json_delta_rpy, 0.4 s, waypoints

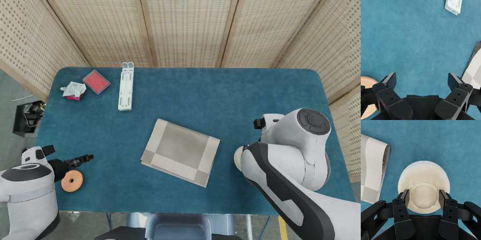R 403 -269 150, -1 3 -100, 6 -100 -3, 48. L 344 382 109, 45 -27 -85, 29 -86 42, 85. Camera 235 -10 864, 37 3 -93, 7 -100 -1

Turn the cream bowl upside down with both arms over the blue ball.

{"right": {"position": {"x": 4.3, "y": -3.2, "z": -1.9}, "rotation": {"roll": -1.4, "pitch": -1.2, "yaw": 0.0}, "grip": 0.10}, "left": {"position": {"x": -26.5, "y": 56.4, "z": -22.8}, "rotation": {"roll": 6.4, "pitch": 15.1, "yaw": 15.7}}}
